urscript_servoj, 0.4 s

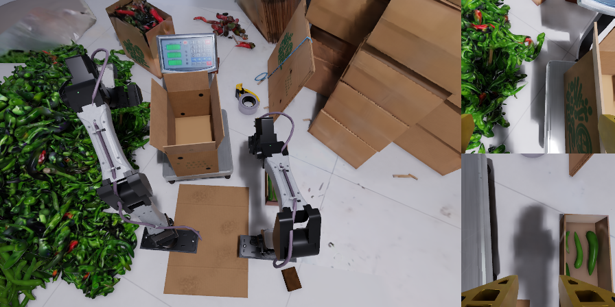R joints 11 79 61 -36 5 5, 358 -125 258, 59 3 -81, 7 -100 1, 28. L joints 29 101 124 -76 15 10, 381 352 438, 63 7 -77, 23 -97 9, 94. Camera -116 -36 1073, 46 2 -89, 8 -100 2
servoj([0.1973, 1.3800, 1.0571, -0.6256, 0.0934, 0.0942]) # right
rq_move(178) # right
servoj([0.5100, 1.7565, 2.1588, -1.3216, 0.2575, 0.1681]) # left
rq_move(0) # left

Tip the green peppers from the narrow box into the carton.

servoj([0.1183, 1.3823, 0.8310, -0.4231, 0.0491, 0.0502]) # right
servoj([0.5666, 1.7347, 2.1785, -1.3115, 0.3392, 0.2015]) # left
